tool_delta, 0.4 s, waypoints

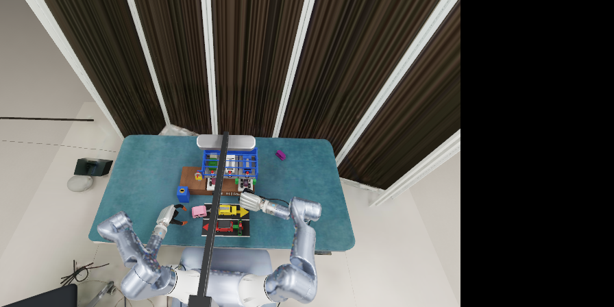R 95 1156 528, 2 86 50, -100 0 4, 25, tips -21 97 106, -39 119 132, -34 77 77, -48 82 64, -65 80 58. L -228 1193 431, 80 59 13, -16 -1 99, 56, tips -4 90 126, 11 135 149, 13 82 72, 32 78 72, 49 80 66. Camera 1273, 0 82 57, 100 0 0

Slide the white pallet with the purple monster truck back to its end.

R516482496500500499506t500500499i500499500 L500498498501500501505t500501499i500500500
